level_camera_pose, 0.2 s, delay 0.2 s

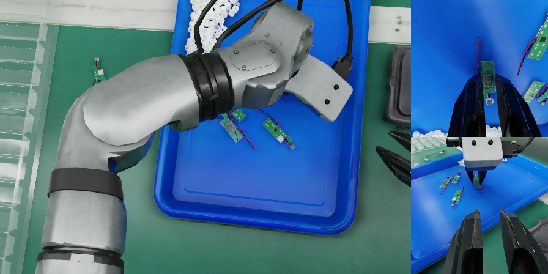R 161 632 97, -74 28 61, 64 2 77, 17. L 29 693 187, -2 100 -2, -54 -3 -84, 12. Camera 711, -8 98 17, 100 8 0
R540658274426528561564502577017 L507673297498600498446497416012

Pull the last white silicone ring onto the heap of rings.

R540658274426528561564502576016 L507665293499600504415501448000
